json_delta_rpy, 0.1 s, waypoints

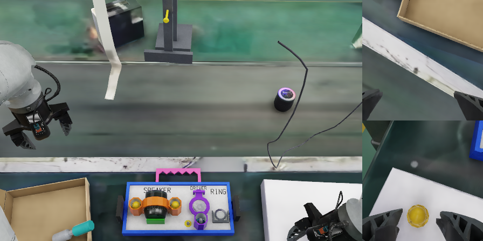R 190 -269 72, -12 48 -87, 96 26 1, 42. L 446 340 145, 0 0 -100, -50 86 0, 76. Camera 0 11 855, 58 -1 -81, 0 -100 1

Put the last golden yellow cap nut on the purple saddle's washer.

{"right": {"position": {"x": -3.5, "y": 1.9, "z": -6.0}, "rotation": {"roll": 0.0, "pitch": 0.8, "yaw": 0.2}, "grip": 0.52}, "left": {"position": {"x": 0.1, "y": 0.1, "z": 0.1}, "rotation": {"roll": -0.1, "pitch": 0.0, "yaw": 0.3}, "grip": 0.97}}
